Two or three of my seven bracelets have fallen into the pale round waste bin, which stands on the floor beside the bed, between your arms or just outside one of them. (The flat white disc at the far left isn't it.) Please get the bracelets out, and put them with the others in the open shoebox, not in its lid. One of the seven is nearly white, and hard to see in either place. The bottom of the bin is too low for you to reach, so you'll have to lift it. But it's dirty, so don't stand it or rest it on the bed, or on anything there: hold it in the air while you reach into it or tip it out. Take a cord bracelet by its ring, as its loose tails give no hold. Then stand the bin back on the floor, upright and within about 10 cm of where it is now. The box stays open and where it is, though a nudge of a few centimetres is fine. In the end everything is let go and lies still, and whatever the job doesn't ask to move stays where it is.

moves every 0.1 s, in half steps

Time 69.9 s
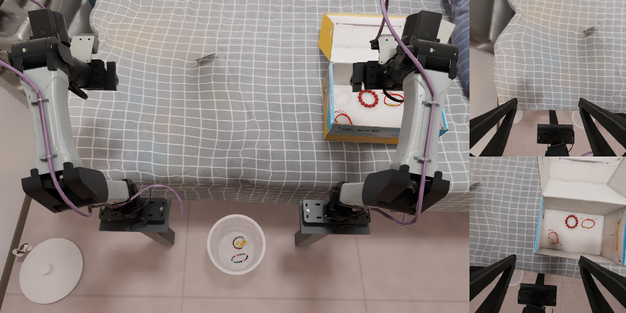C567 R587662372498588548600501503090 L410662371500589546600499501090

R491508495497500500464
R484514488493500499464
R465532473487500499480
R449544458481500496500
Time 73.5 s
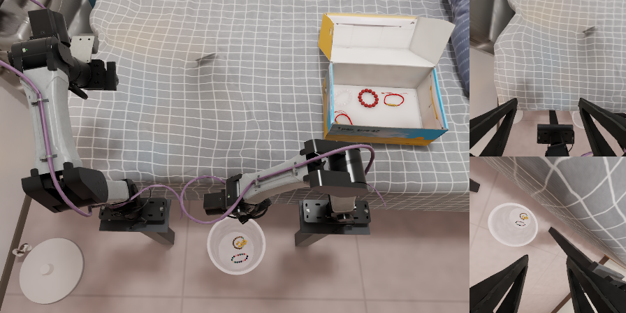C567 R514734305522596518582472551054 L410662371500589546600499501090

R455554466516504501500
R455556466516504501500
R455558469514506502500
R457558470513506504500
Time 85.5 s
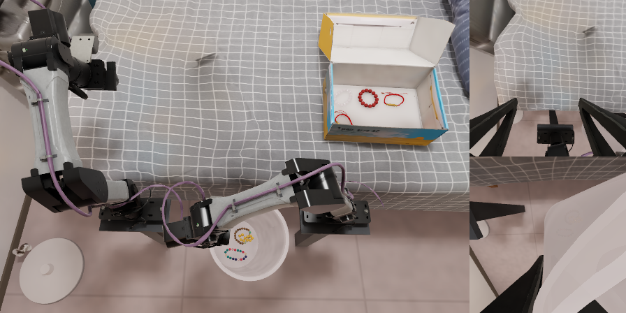C567 R483722283498600505600503492010 L410662371500589546600499501090

R558356535504518501490
R556336536500522508490
R556346536500520508490
R553362528502516507490
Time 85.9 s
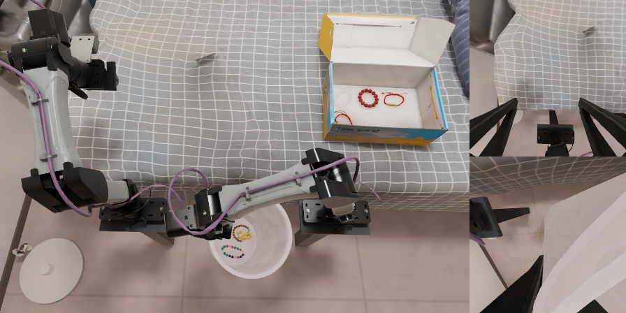C567 R484711285492600504599508486010 L410662371500589546600499501090

R553352528498516511490
R558336535495522514490
R559350533496520513490
R557370526499516510490
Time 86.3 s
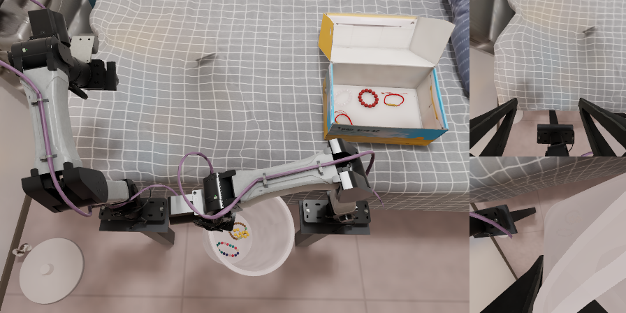C567 R484698288485599502597515479010 L410662371500589546600499501090

R560360532499516516490
R566344543498522520490
R564356540499520518490
R559372531499516518490
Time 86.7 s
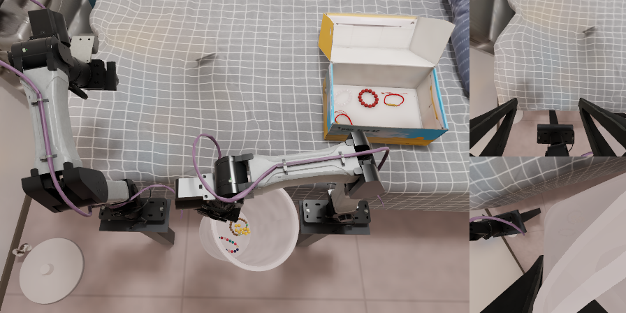C567 R486687292479598501594521473010 L410662371500589546600499501090

R562364539502518524490
R565350556504522528490
R562362550504520525490
R566342570511526535490
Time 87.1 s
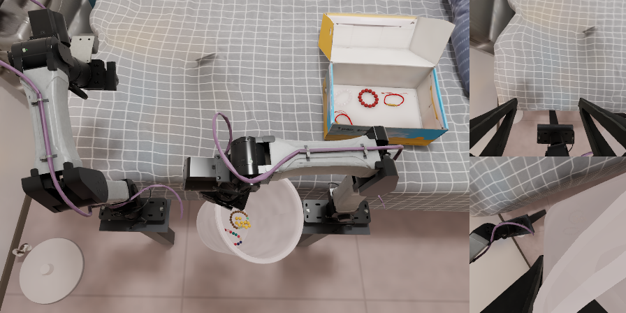C567 R489676298472596503591527468010 L410662371500589546600499501090

R560372550511520529490
R564364563515524533490
R571358580521528536490
R563372567518524533490
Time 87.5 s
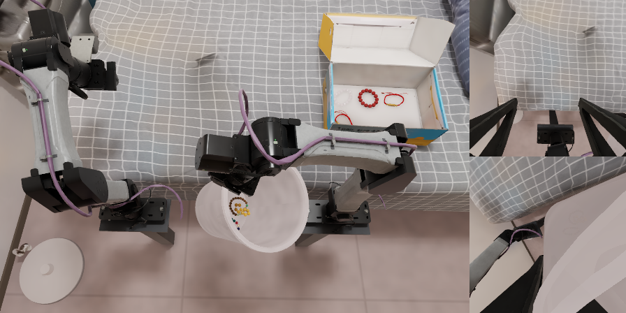C567 R493666305466593510585535462010 L410662371500589546600499501090

R566360578524528539490
R569362581528528540490
R563384564524522533490
R567378571529524536490
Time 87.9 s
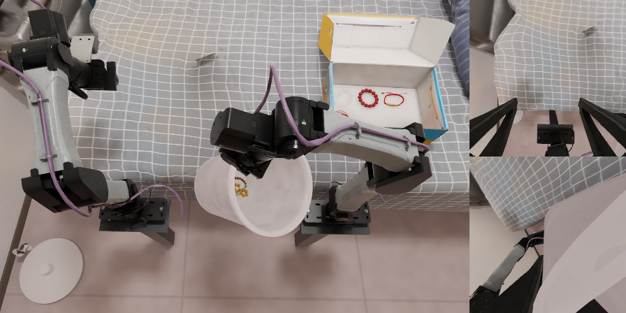C567 R497657315460589520578545457010 L410662371500589546600499501090

R572378575532524536490
R563388562527520533490
R567380569532522536490
R580368581539528537490
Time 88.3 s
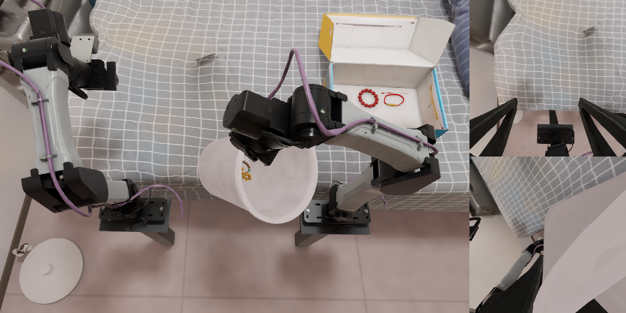C567 R501652322458586528574551455010 L410662371500589546600499501090

R573378568536524534490
R588364582544530535490
R576380563538524533490
R583380567539526531490
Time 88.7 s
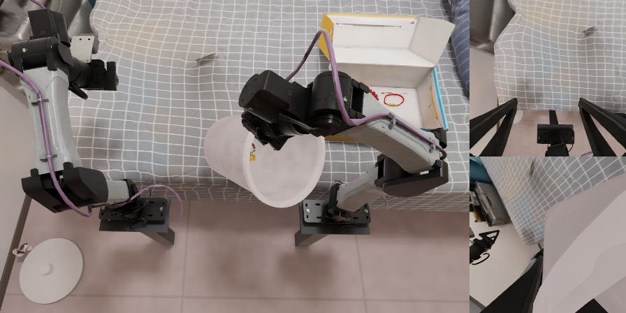C567 R507645331457582539568557455010 L410662371500589546600499501090

R589378569542528531490
R580386555538524530490
R585378561543528530490
R594372561546530530490
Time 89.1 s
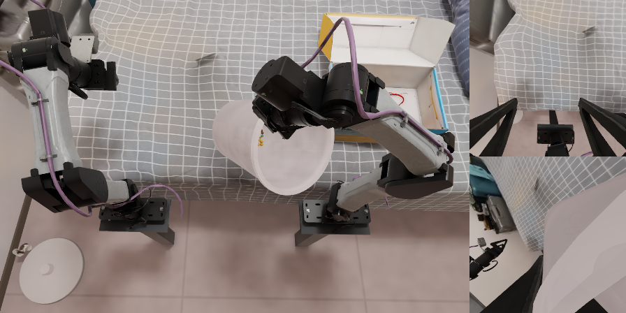C567 R512641337459578547565561454010 L410662371500589546600499501090

R584380551541526530490
R595376556545530528490
R582386541542524526490
R591382547545528525490
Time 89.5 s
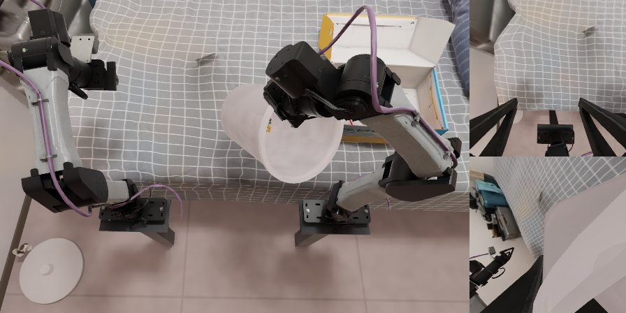C567 R518637343462575554561564454010 L410662371500589546600499501090

R604376553549532524490
R595382545545530525490
R582386533545524525490
R589382531546526524490
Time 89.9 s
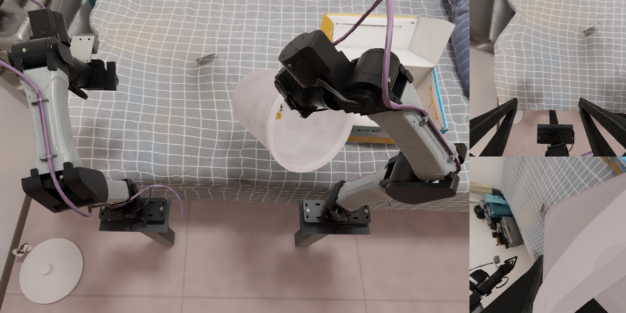C567 R524634349467572561559566454010 L410662371500589546600499501090

R602376541549530524490
R593380538546530524490
R606376539549532521490
R587382524547526523490
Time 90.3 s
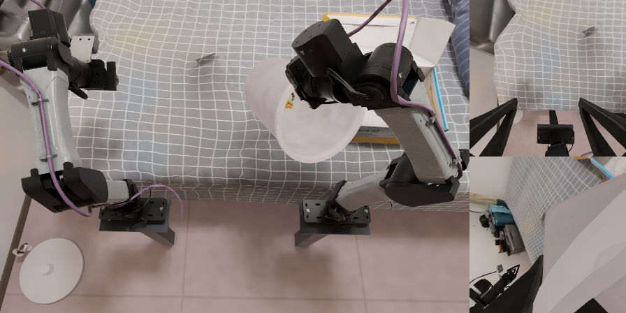C567 R530631354472570566556568452010 L410662371500589546600499501090

R599378529549530521490
R586384520547526523490
R599376529550532520490
R583380517550526520490
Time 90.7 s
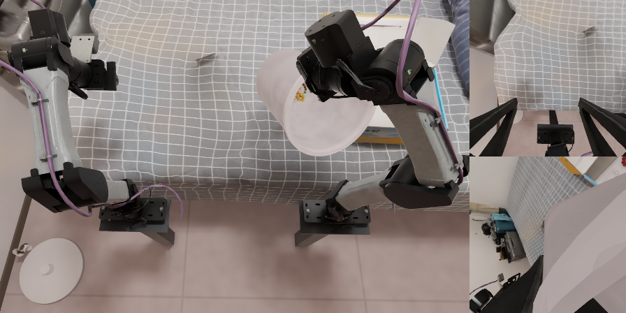C567 R537630358478568570554568450010 L410662371500589546600499501090

R597374525553532519490
R585380517552528518490
R600376525556534517490
R584378513553528517490
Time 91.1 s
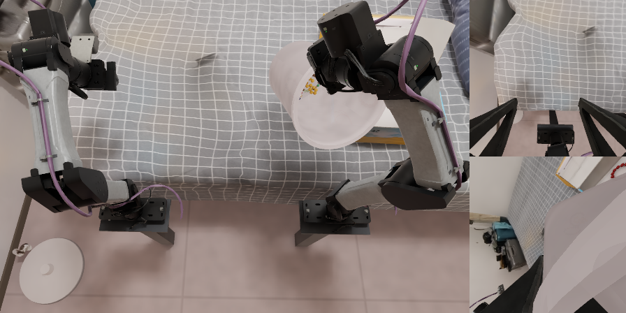C567 R543628363485567573551568448010 L410662371500589546600499501090

R594372520557532515490
R582376511554528515490
R598374518556534514490
R581378507556528514490
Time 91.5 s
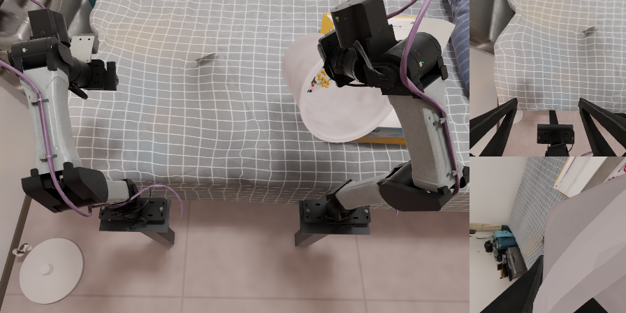C567 R550627367493565576548569446010 L410662371500589546600499501090

R595374515557534512490
R579376506557528512490
R592376513560532509490
R604380518560536507490
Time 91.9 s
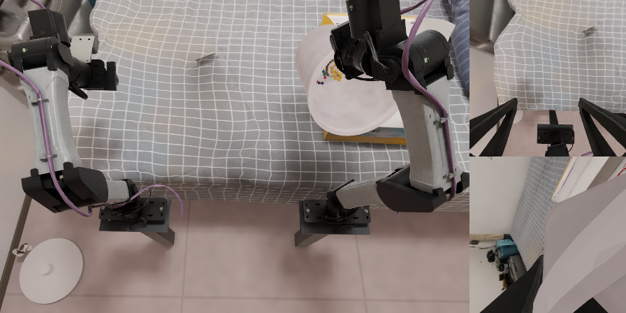C567 R558626371500562578543571444010 L410662371500589546600499501090

R591384511557532507490
R594384514558532505490
R594382514560532504490
R594388522562532506490
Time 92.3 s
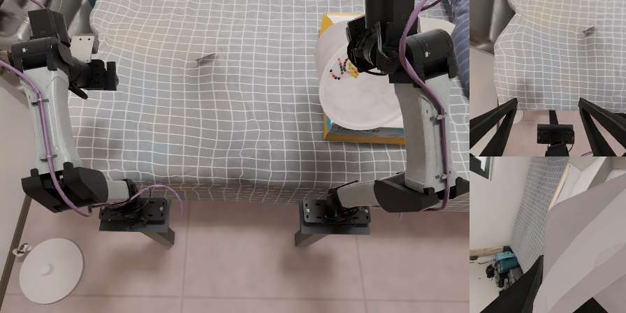C567 R569627377511561578535571439010 L410662371500589546600499501090

R595386521564532505490
R581382513564528502490
R564372505565522504490
R544360494567514502490
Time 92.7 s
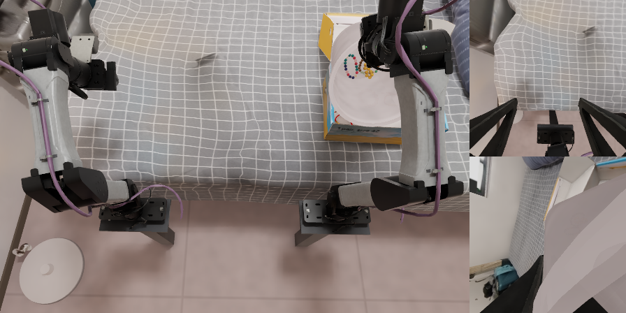C567 R579632383519561577528572436010 L410662371500589546600499501090

R531356488565510501490
R525354479564510497490
R523356475562510498490
R525358474561510497490
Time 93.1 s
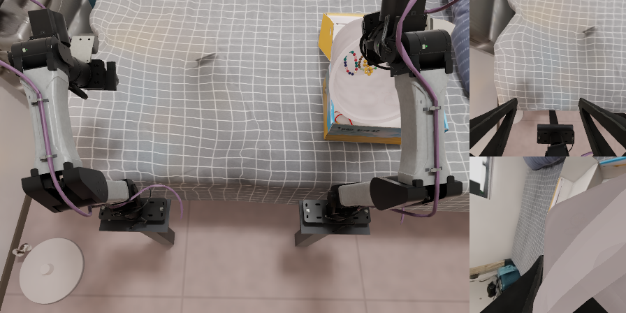C567 R579631384518560578527573438010 L410662371500589546600499501090

R526358472561510497490
R528364476558512497490
R535382489554514498490
R537408504547516500490
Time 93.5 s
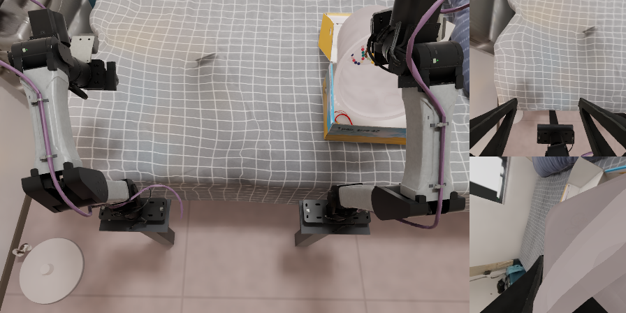C567 R581624381520550584526580446010 L410662371500589546600499501090

R536428517538514500490
R529440522535512500490
R523444522534510502490
R516440518534506502490
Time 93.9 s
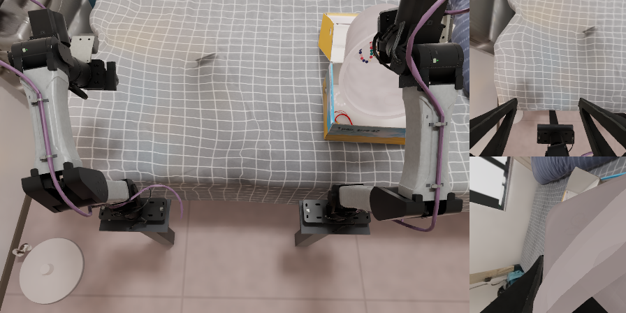C567 R586625382524549583524580446010 L410662371500589546600499501090

R515434517537506502490
R515432517538506503490
R510430515538504503490
R506428511537502502490
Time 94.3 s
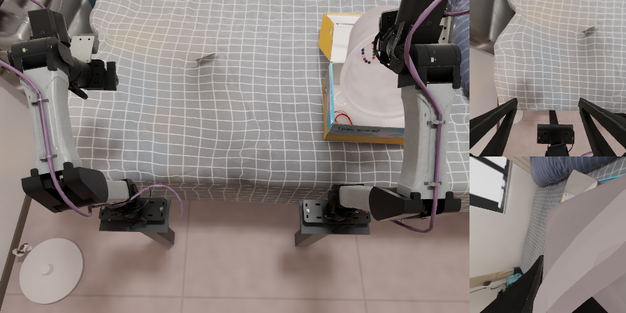C567 R588626383527549583522581445010 L410662371500589546600499501090

R502426510537500502490
R500426508537500502490
R500426508535500503490
R502426507534500502490
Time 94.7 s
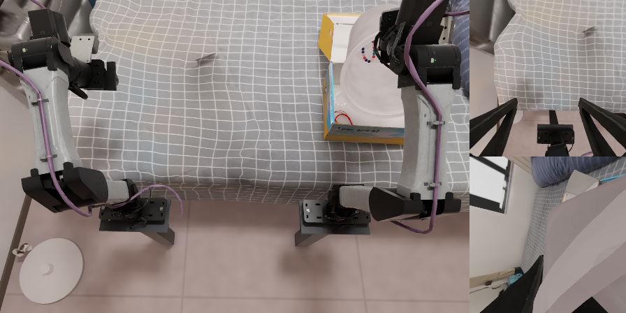C567 R588625383526547584522582447010 L410662371500589546600499501090

R502430507534500502490
R500436508530500500490
R499446513527500501490
R499460516518500501490
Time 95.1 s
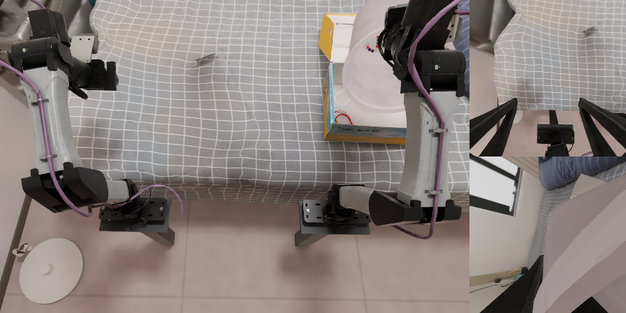C567 R588620383526540588522586455010 L410662371500589546600499501090

R499472516513500501490
R499482513508500500490
R498486511507500501490
R499486510507500501490
R499486510507500501490
R499486510507500501490
R499486510507500501490
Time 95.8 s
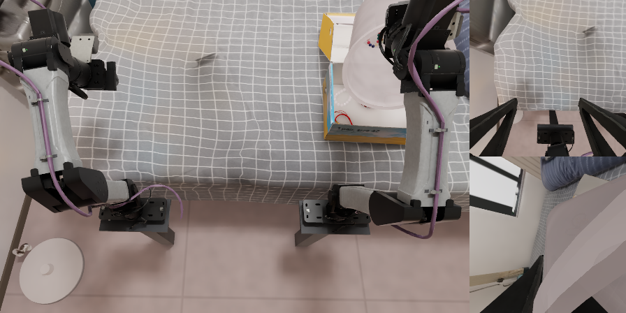C567 R588619383526538589522587456010 L410662371500589546600499501090

R499486510507500501490
R499482507508500500490
R499482504508500500490
R500480503508500500490
R503480503508502500490
R512482511514504502490
R520482519521506504490
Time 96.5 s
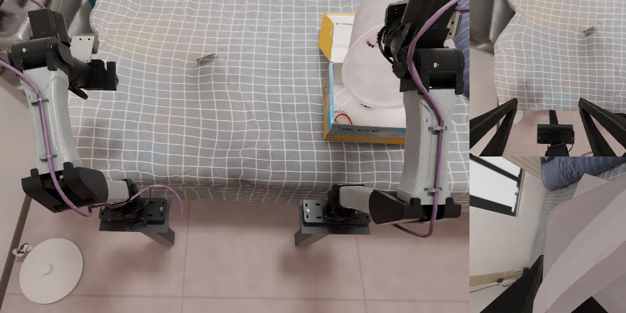C567 R588619384527538589521587456010 L410662371500589546600499501090

R535484527533506506490
R544488533540508507490
R547500523550506508490
R546500515560502509490
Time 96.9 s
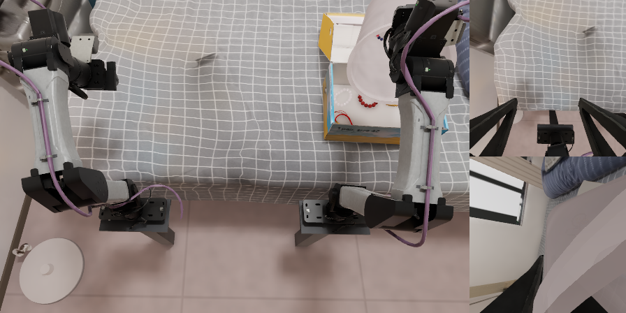C567 R597625389533529590515592464010 L410662371500589546600499501090

R535496503571498506490
R525484496579496503490
R511468488583492499490
R501452482586490496490
